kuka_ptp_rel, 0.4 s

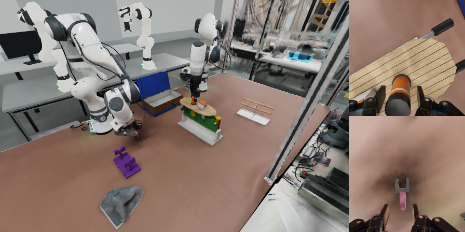R joints 31 -8 -22 -163 28 133 29, 245 -399 87, -38 34 -86, -66 -75 -1, 39. L joints -46 20 -10 -98 4 118 59, 387 7 242, 0 0 -100, -90 44 0, 50. Camera 1050 -716 775, -63 52 -58, 64 77 0

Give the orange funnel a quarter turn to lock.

R: GRIP(39.8)
L: PTP_REL {A1 -0.07, A2 0.04, A3 0.10, A4 0.11, A5 -0.03, A6 -0.07, A7 0.03}
L: GRIP(49.8)
